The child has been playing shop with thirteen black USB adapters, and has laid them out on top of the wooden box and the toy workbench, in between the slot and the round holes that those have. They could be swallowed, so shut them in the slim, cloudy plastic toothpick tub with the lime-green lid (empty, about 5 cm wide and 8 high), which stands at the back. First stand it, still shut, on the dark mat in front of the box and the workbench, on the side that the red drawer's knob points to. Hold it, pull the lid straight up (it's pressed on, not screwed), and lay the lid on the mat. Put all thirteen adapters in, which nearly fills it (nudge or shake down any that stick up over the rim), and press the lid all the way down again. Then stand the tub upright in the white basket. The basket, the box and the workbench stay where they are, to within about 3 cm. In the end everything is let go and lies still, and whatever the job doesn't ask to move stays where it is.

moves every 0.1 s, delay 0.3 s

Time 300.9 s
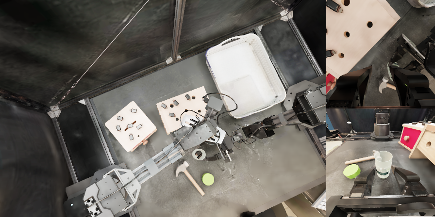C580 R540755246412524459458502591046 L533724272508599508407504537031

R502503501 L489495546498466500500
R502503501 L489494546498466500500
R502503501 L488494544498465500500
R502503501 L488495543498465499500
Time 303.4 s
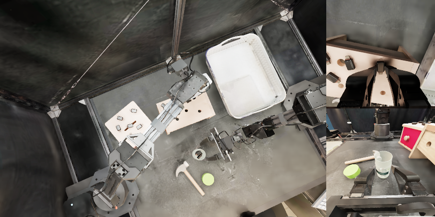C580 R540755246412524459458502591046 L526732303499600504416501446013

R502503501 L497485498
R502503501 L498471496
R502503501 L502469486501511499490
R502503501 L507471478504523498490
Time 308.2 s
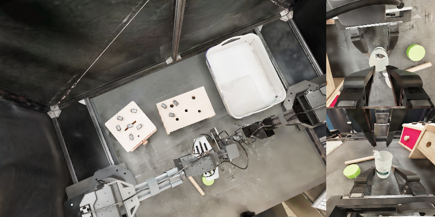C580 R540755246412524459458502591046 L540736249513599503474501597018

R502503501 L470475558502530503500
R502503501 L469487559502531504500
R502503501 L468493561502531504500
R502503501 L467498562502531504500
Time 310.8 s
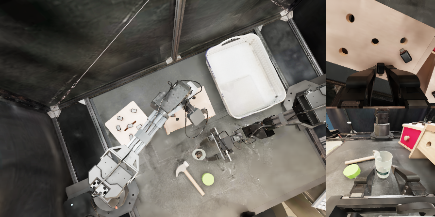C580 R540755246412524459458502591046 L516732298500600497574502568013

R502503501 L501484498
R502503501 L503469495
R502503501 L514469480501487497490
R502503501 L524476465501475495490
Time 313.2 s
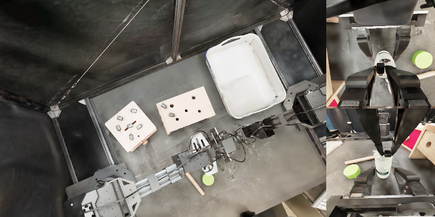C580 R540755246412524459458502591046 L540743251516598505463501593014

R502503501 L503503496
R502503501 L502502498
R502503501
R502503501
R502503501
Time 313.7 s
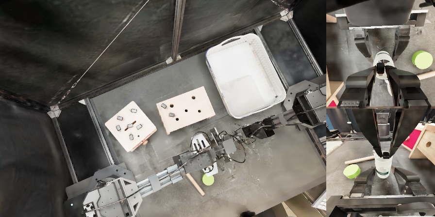C580 R540755246412524459458502591046 L540744250516599505463501593014

R502503501
R502503501 L500499500500500500514
R501503502 L501499500500500499505
R502503501
R502503501
R502503501
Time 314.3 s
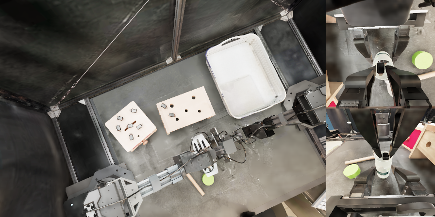C580 R540755246412524459458502591046 L541744250516599505463501593018

R502503501
R502503501
R502503501 L500485501
R502503501 L500470502
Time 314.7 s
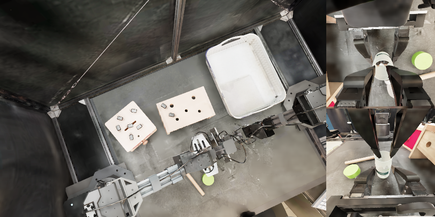C580 R540755246412524459458502591046 L541744250516599505463501593018

R502503501 L492457515500506500500
R502503501 L483449529501512500500
R501503502 L471452545501516502513
R502503501 L464456552501519503513
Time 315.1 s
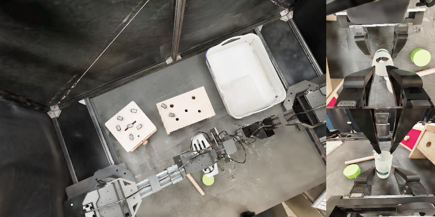C580 R540755246412524459458502591046 L540740250514599504465501594018

R502503501 L459467555501520504508
R502503501 L457475557501520504500
R502503501 L457485557501520504500
R502503501 L458492556501519504500
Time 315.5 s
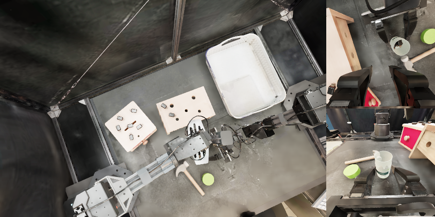C580 R540755246412524459458502591046 L530728263509600500488501599030

R502503501 L468506542500513504500
R502503501 L477516529500509503500
R502503501 L489519515500505502500
R502503501 L495520507
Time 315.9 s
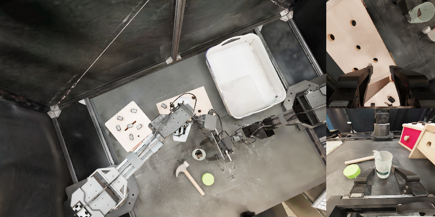C580 R540755246412524459458502591046 L515724281504600498515501599031

R501503502 L498517503
R502503501 L500513502
R502503501 L500508502
R502503501 L499504501
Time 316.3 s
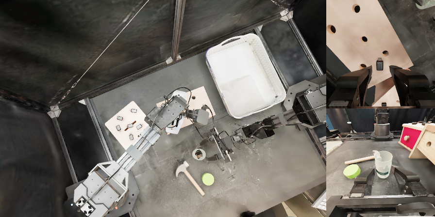C580 R540755246412524459458502591046 L512729286502600498521501598031

R502503501 L499502501
R502503501 L499502501
R502503501 L499502501
R502503501 L499501501
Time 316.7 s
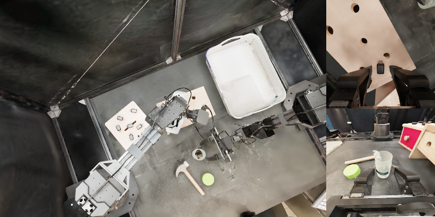C580 R540755246412524459458502591046 L512731287502600498521501598031

R502503501 L499501501
R502503501
R502503501
R502503501
R502503501
R502503501
R502503501
R502503501 L500500500500500499469
R502503501 L500500500500500499469
R502503501 L499499500500500499483
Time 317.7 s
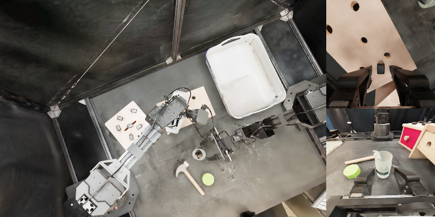C580 R540755246412524459458502591046 L512732287502600498521502598031

R502503501 L500499500501500500488
R502503501 L500500499500500500488
R502503501 L500500500500500500488
R502503501 L502485497
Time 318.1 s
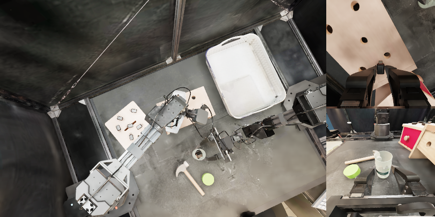C580 R540755246412524459458502591046 L512732287502600498521502598014

R502503501 L503471494
R502503501 L519470476501491497490
R502503501 L535476459502483494490
R502503501 L547488444502480492490
R502503501 L548498438501480492490
R501503502 L543506442501481493490
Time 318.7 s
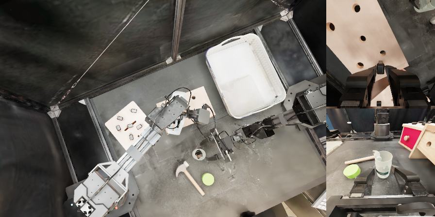C580 R540755246412524459458502591046 L514726283503600497512503599014

R502503501 L538512448501482494490
R502503501 L534517453501483494490
R502503501 L532521456501483494490
R502503501 L525523466501488495490
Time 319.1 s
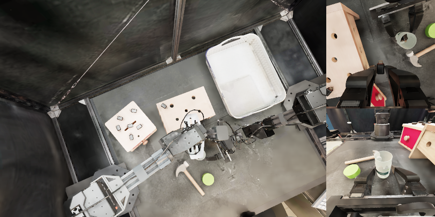C580 R540755246412524459458502591046 L529727263510599501484501599014

R502503501 L518525475501492497490
R502503501 L509527488501496500490
R502503501 L504527495
R502503501 L501523498
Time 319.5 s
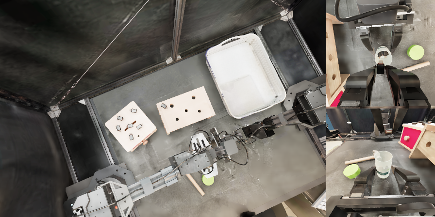C580 R540755246412524459458502591046 L539733249517598504465502594014

R502503501 L501521498
R502503501 L500514498
R502503501 L500508498
R502503501 L500504498
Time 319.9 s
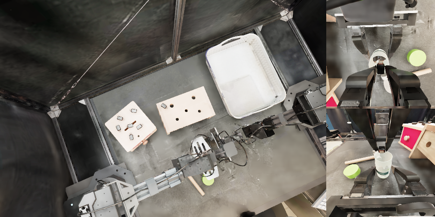C580 R540755246412524459458502591046 L540741248517598505462501593014

R502503501 L500504498
R502503501 L500504498
R502503501 L500504498
R502503501 L500503498
R502503501
R502503501
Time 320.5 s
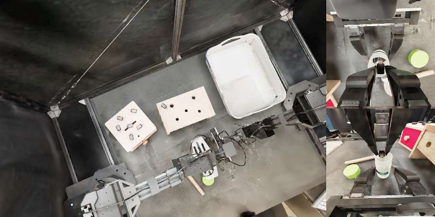C580 R540755246412524459458502591046 L540743248517598506463501593014

R502503501
R502503501
R502503501 L500500500500500500514
R502503501
R502503501
R502503501 L500500500500500500492
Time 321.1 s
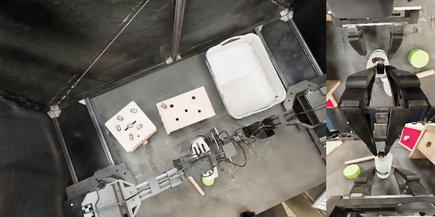C580 R540755246412524459458502591046 L540744247516599506463501593014

R502503501 L500500500500500500491
R502503501 L500500500500500500495
R502503501
R502503501
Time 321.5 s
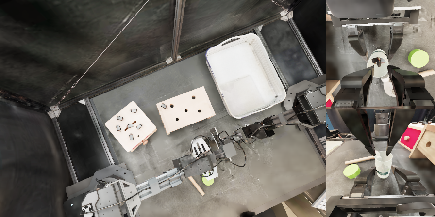C580 R540755246412524459458502591046 L540744247516599506463501593020

R502503501
R502503501 L500485502
R502503501 L500470503500500499500
R502503501 L492456516501509499500
R502503501 L483449530501517500500
R502503501 L472451546501523501513
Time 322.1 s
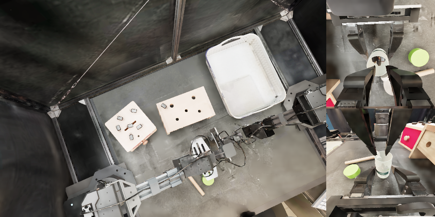C580 R540755246412524459458502591046 L540743247514599505463501593018

R502503501 L465456554501526502513
R502503501 L460465557502528502508
R502503501 L458474558502528503500
R502503501 L457483559502528503500
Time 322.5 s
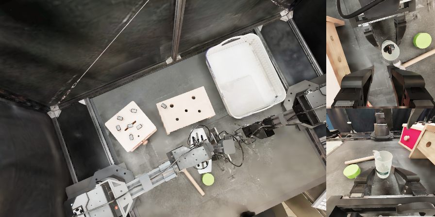C580 R540755246412524459458502591046 L533730256511599501488500599026

R502503501 L457489560502528503500
R502503501 L457495559501527503500
R502503501 L458497558501526504500
R502503501 L468505545500519503500
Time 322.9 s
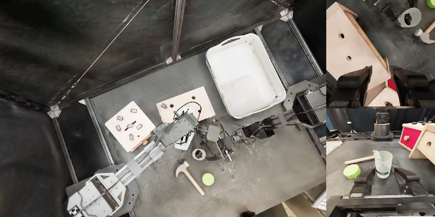C580 R540755246412524459458502591046 L517723278506600498532500595030

R502503501 L477512532500513502500
R501503502 L488517517500506501500
R502503501 L495518508
R502503501 L498515502
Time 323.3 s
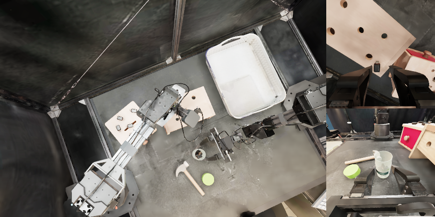C580 R540755246412524459458502591046 L506725292501600497555502584030

R502503501 L500511501
R502503501 L500506501
R502503501 L499503500
R502503501
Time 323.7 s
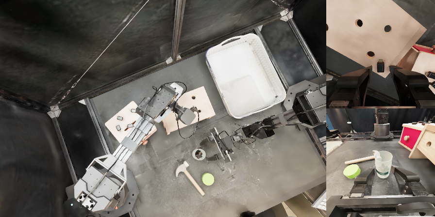C580 R540755246412524459458502591046 L505731295501600498558501582030

R502503501
R502503501
R502503501
R502503501
R502503501
R502503501
R502503501
R502503501
R502503501
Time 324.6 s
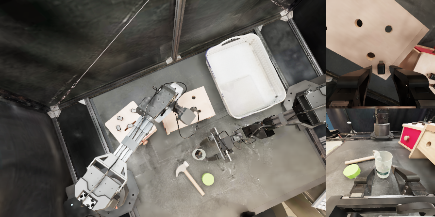C580 R540755246412524459458502591046 L505732295501600497558501582030

R502503501
R502503501 L500499500500501500470
R502503501 L500499500500501500470
R502503501 L500500500500500500483
R502503501 L500500500500500500487
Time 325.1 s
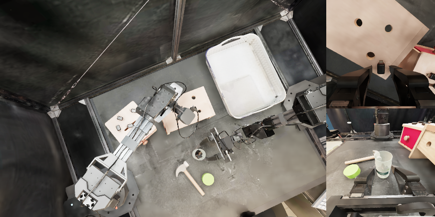C580 R540755246412524459458502591046 L505732295501600497558502582024

R502503501 L500500500500500500488
R502503501 L501499501501500500488
R502503501 L502486499
R502503501 L502471497
R502503501 L518471480501488497490
R502503501 L532475463501477495490
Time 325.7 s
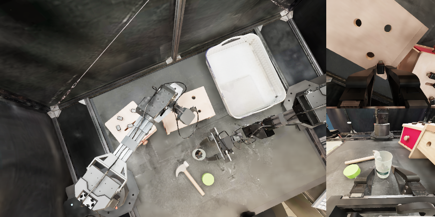C580 R540755246412524459458502591046 L504732295501600497558502581014

R502503501 L546483449502472493490
R502503501 L549491441501472493490
R502503501 L548497440500471493490
R502503501 L546500441500470493490
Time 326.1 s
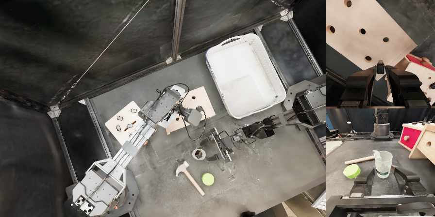C580 R540755246412524459458502591046 L512725285504600496535502594013

R502503501 L541506446500473494490
R502503501 L538510451501475494490
R502503501 L535515456501477494490
R502503501 L533519459501477494490
